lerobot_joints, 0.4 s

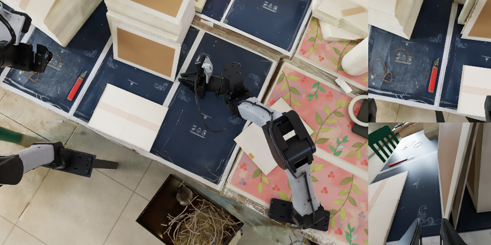R joints 42 140 84 40 -44 11, 365 69 66, 5 98 -20, 92 -13 -38, 19. L joints 14 76 98 -85 6 12, 269 462 312, 46 0 -89, -1 -100 0, 98. Camera 50 -6 1062, 16 4 -99, 22 -97 0
{"right_j1.pos": 42.0, "right_j2.pos": 140.3, "right_j3.pos": 83.5, "right_j4.pos": 40.5, "right_j5.pos": -43.9, "right_j6.pos": 11.4, "right_grip.pos": 20, "left_j1.pos": 13.6, "left_j2.pos": 76.4, "left_j3.pos": 97.9, "left_j4.pos": -84.9, "left_j5.pos": 6.1, "left_j6.pos": 12.5, "left_grip.pos": 100}

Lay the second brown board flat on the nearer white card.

{"right_j1.pos": 43.2, "right_j2.pos": 145.3, "right_j3.pos": 88.0, "right_j4.pos": 38.8, "right_j5.pos": -41.5, "right_j6.pos": 12.0, "right_grip.pos": 20, "left_j1.pos": 13.6, "left_j2.pos": 76.4, "left_j3.pos": 97.9, "left_j4.pos": -84.9, "left_j5.pos": 6.1, "left_j6.pos": 12.5, "left_grip.pos": 100}
